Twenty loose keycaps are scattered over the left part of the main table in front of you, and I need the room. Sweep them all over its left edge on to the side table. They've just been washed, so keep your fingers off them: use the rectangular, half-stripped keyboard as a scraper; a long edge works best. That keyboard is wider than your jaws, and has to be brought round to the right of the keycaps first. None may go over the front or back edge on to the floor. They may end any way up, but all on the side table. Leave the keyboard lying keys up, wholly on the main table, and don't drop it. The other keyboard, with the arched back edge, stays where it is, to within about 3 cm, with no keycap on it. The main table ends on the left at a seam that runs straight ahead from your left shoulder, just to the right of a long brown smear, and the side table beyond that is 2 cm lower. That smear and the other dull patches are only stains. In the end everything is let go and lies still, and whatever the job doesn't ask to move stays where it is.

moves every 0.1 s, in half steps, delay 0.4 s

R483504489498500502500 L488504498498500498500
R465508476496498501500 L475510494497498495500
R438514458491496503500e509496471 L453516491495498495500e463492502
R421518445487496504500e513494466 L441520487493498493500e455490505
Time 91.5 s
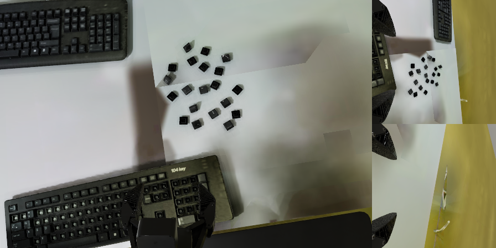C575 R609680347466556576591500541093e616643215 L479681273500557582600502498093e478611141

R401522432485494504500 L422526484491498495500
R388522426485494506500 L416530481491496493500
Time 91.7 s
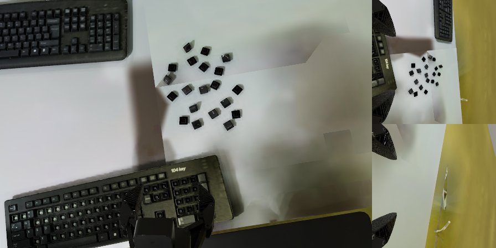C575 R606680345465556575591501541093e616643213 L477682273501558581600500499093e477611141

R381522421483494507500 L410530482491496493500
R384522423483494505500e494494471 L410530482489496492500e459500514
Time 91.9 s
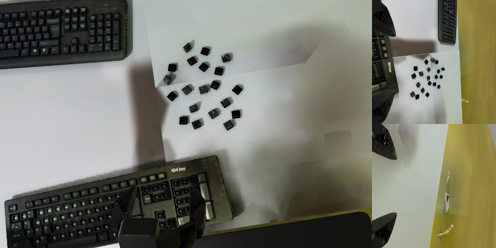C575 R599682340464559572591504542093e616642210 L472684272503560580600496499093e474610141

R384520425485494506500e500494474 L409528484489496492500e457500518
R387524420485492506500 L409528484491496491500
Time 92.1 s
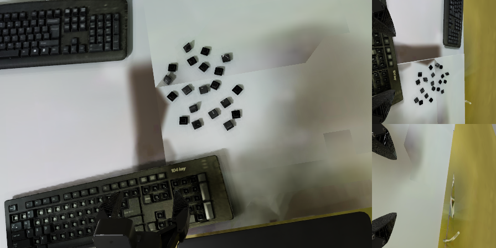C575 R588685332462563568590508543093e614642206 L464687269504562578600492501093e471610142

R383524419483494507500 L409528484491496491500
R383522421483494507500 L410528482489496492500
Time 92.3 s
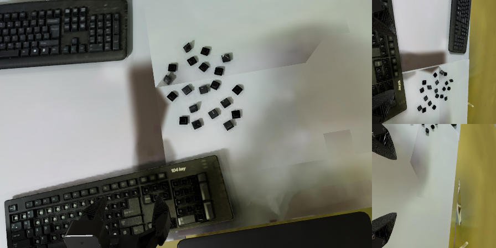C575 R577687325460566564590513543093e612642203 L456691267506565576599488502093e468610143

R382520423485494508500e480498487 L411528484489496490500
R385522421483494507500e495498495 L411528484491496491500
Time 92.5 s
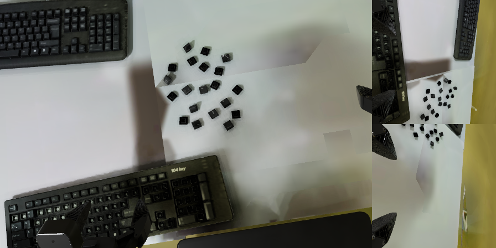C575 R566689317458568559588516544093e610641201 L448694266508567574599484504093e464610145

R387526418481492505500 L409528484491496491500
R389524422483492505500 L412528482489496490500
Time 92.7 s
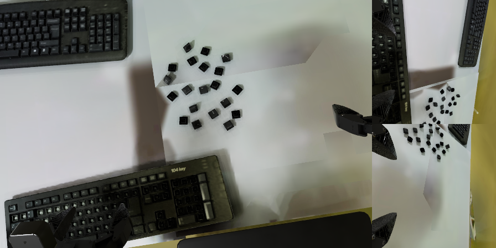C575 R555692310456571554587521544093e606641199 L440697263510570571598481506093e460611147

R385522421483494507500 L411528484489496490500
R387524422483494505500 L413528485489496490500
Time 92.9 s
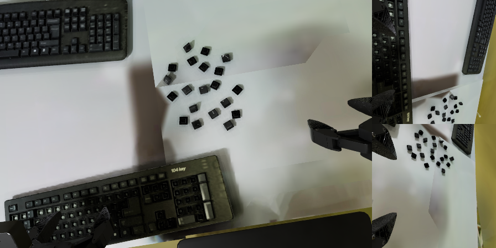C575 R543694302453573550586526544093e605641198 L432700262512572569597477507093e456612150

R387524422483494505500 L414528483489496490500
R389524422485494506500 L416528483489496490500
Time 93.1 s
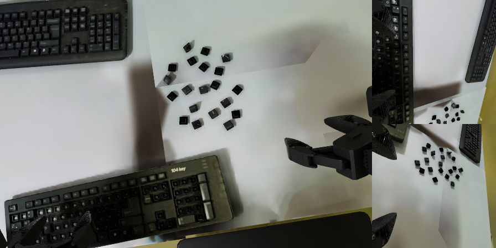C575 R532696294451575544585530544093e604641198 L423703259514574566596473510093e451612154

R402522430485494506500 L425526486491496491500
R414520438487494504500e494508536 L435524488493496493500
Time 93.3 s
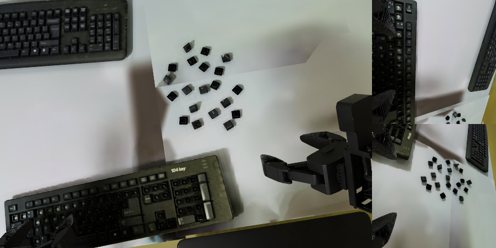C575 R521699286448577539583534543093e602641199 L415706258516575564594469512093e446612158

R439514460491496503500 L453518493495498495500
R459512467494494501500 L466512495496498497500
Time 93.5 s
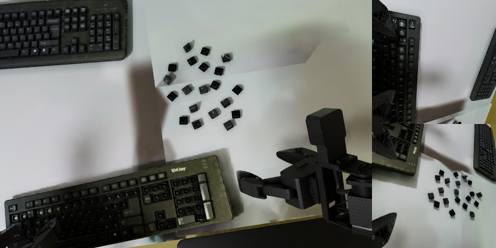C575 R510701279446577534582539542093e601642201 L407709256519577561593466514093e441612163

R478506484 L482504499
R491502495 L494502501
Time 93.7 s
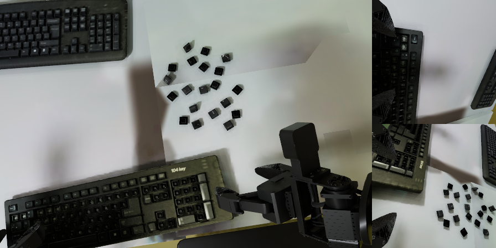C575 R501703273444578529581543541093e600642204 L400711254520578559592464516093e438612168

hold
hold
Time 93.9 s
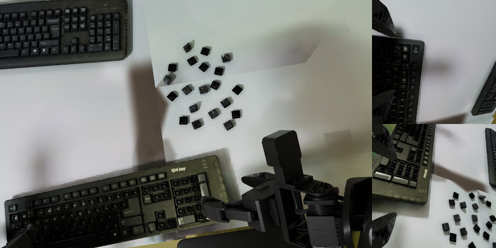C575 R497704269443578526580544541093e600643206 L397712254521578558591463517093e436612171

hold
hold
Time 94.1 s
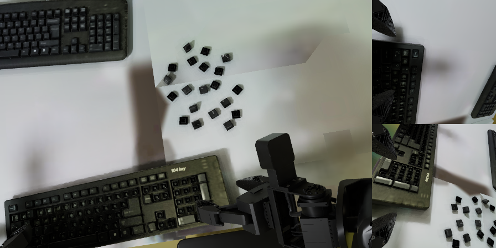C575 R496704269443578526579544542093e599643206 L396713253521579558591463518093e436612172

hold
hold
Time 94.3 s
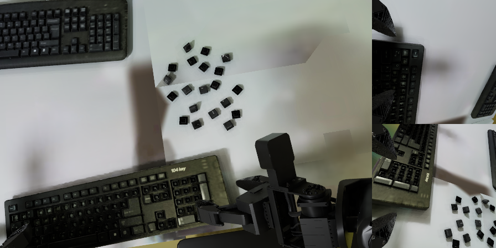C575 R496704269443578526579544542093e599643206 L396713254521578558591463518093e436612172

hold
R498514500 L502514500
R498528500 L504528499
R494534497 L512534500
R490532496e515506531 L518534501
R481518495e513506536 L524522504
R481512493 L528512504
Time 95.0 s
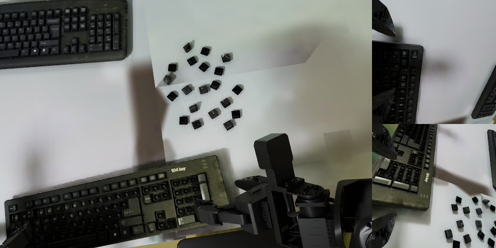C575 R495707269443578526579544542093e599643207 L396715254520579558592463517093e436613173

R475496492 L528504502
R477488490 L528502500
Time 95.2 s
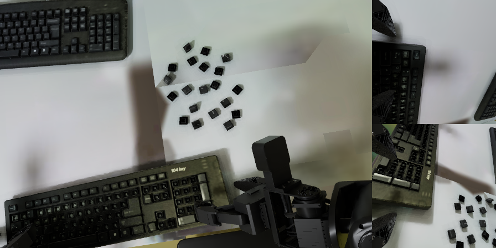C575 R493709269443578526579545541093e600643209 L397718254521579558591463517093e437615174

R483480493e512502528 L528490504
R483474491e521504536 L527476508501502494500
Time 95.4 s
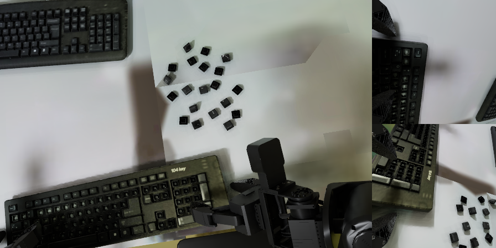C575 R492711268443578526580544542093e600644211 L400719255520579558592464517093e438615174

R487474492501496504500 L531462511503502494500
R489474490499496506500 L533456511503502494500
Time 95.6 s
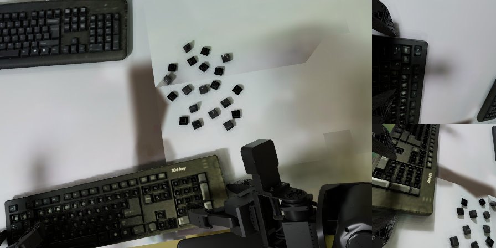C575 R491711268445579527581542541093e600644213 L400719254519579558592465518093e438615173

R492474489497498508500e525500522 L535460509503502494500
R496476489497498508500e530500527 L539464508503502494500
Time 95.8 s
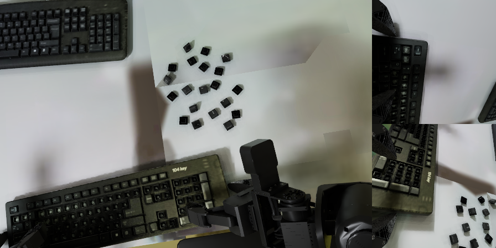C575 R492710269446580527582541540093e601644215 L401718254519580557592465519093e438615171

R489478490501494506500 L533480507503500494500
R481480489501496508500 L525492506503500494500
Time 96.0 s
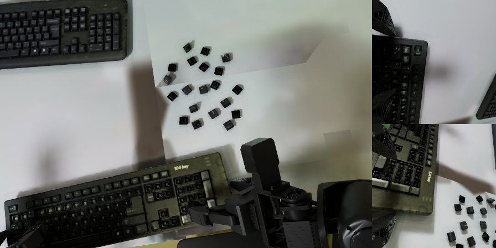C575 R493710269447580528582540541093e603644217 L402714255518580557592466518093e438613169

R478480486499498508500 L521498505503502492500
R478482486499498508500 L521498505501502492500
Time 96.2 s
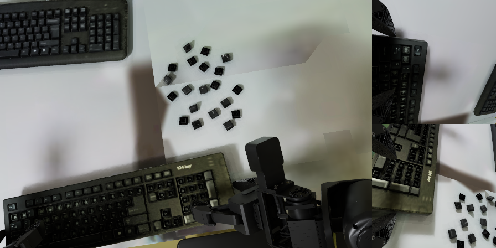C575 R495709269447580527582541540093e606644219 L404710255518580557592466518093e439612167

R476482486499496506500 L521498505501502494500
R476482486497496506500 L521498507
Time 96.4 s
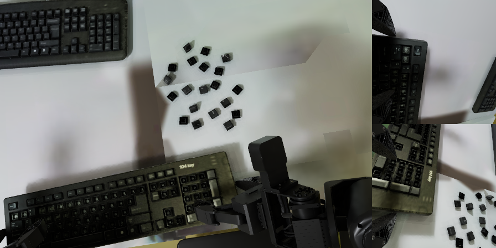C575 R496709270447580528582541541093e607644220 L404710255518580557592466519093e439611166

R478480488497496508500 L521498505503502494500
R478480488499498508500 L521498505503502494500
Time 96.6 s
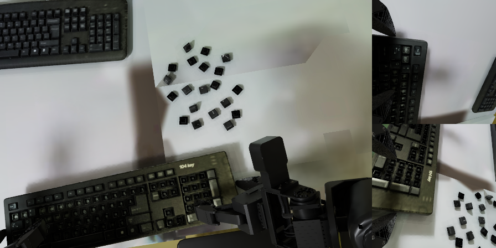C575 R496709270446580528582541540093e607644220 L404710255519580557592465518093e439611166

R495480493499498508500 L540496506503502494500
R513482494497500506500 L557496509503504494500
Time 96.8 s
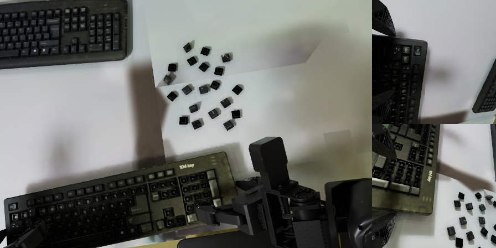C575 R496709269447580528582540541093e607644220 L404710255519580557592465519093e439611166

R538484502 L585496511503504492500
R553484508497502504500e560492507 L603496512505504493500
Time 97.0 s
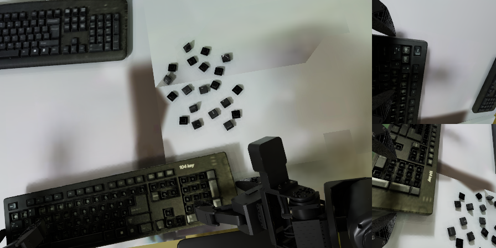C575 R495709269447580528582540541093e607644220 L404710255519580557592465518093e439611166

R576486520e575486514 L628494512505504491500
R588486530498500502500 L644496510505504491500
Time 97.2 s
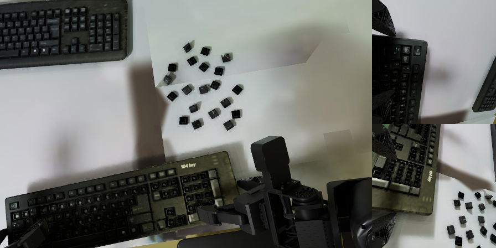C575 R499709270447580528582540540093e610644219 L407709256519580557592466518093e440612165

R595488541498496500500 L654494510505500491500
R592488547500494500500 L653494506505496491500
